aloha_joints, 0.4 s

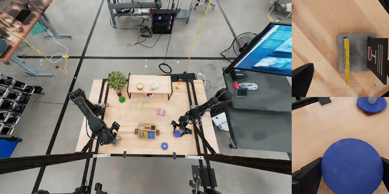R joints 30 72 10 19 -25 -21, -191 -259 34, -68 36 -64, 47 88 0, 60. L joints -49 82 63 -57 -3 -11, -221 271 134, -14 -18 -97, -79 62 0, 78. Camera -302 11 1037, 42 1 -91, 1 -100 0
[-0.858, 1.439, 1.107, -1.001, -0.046, -0.199, 0.98, 0.524, 1.261, 0.174, 0.336, -0.435, -0.371, 0.75]

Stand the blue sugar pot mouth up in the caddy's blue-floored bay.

[-0.858, 1.439, 1.107, -1.001, -0.046, -0.199, 0.99, 0.528, 1.142, 0.220, 0.170, -0.433, -0.372, 0.63]
